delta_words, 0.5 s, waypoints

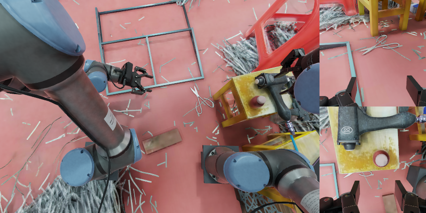R 386 483 188, 0 100 0, 14 0 -99, 52. L -48 792 309, 88 46 -7, -8 0 -100, 72. Camera 945, 0 97 23, 100 0 0

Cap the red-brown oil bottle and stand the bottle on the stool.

R left 1 up 4 away 1 tipaway 0 open 1 L open 1
